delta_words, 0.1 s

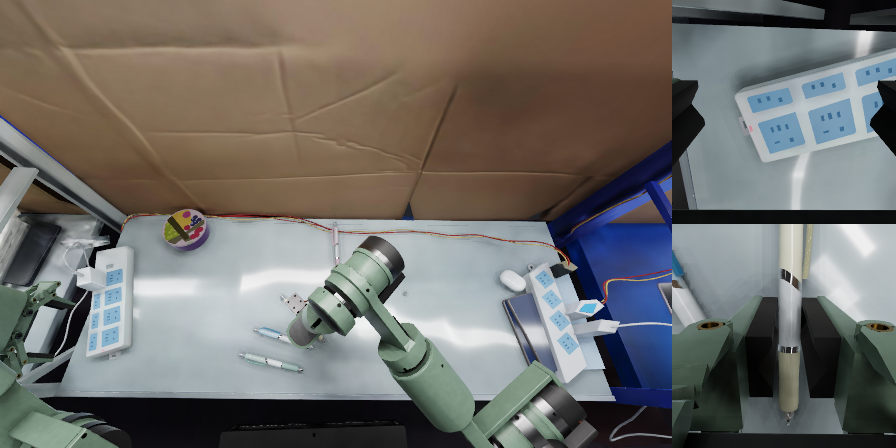R -48 636 101, -15 98 12, 69 2 72, 12. L -494 567 72, 0 100 1, -3 -1 100, 75. Camera 654, 2 88 47, 100 -2 0

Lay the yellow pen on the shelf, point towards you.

R close 12
